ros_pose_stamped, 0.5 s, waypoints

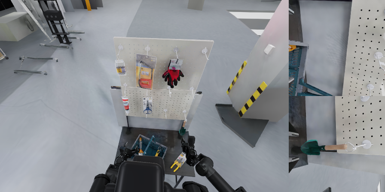R 449 -309 337, 87 -5 -50, -6 -100 0, 36. L 455 137 196, 91 -38 -17, -36 -92 15, 97. Camera -113 -1 1406, 70 4 -71, 6 -100 0
right_pose: {position: {x: 0.4490, y: -0.3091, z: 0.3365}, orientation: {x: 0.865, y: -0.025, z: 0.501, w: 0.013}}
right_gripper: {position: 0.0362}
left_pose: {position: {x: 0.4547, y: 0.1375, z: 0.1959}, orientation: {x: 0.759, y: -0.093, z: 0.621, w: 0.172}}
left_gripper: {position: 0.0967}

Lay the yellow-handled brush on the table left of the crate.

right_gripper: {position: 0.0366}
left_pose: {position: {x: 0.4591, y: 0.1029, z: 0.1988}, orientation: {x: 0.878, y: -0.044, z: 0.463, w: 0.111}}
left_gripper: {position: 0.0710}
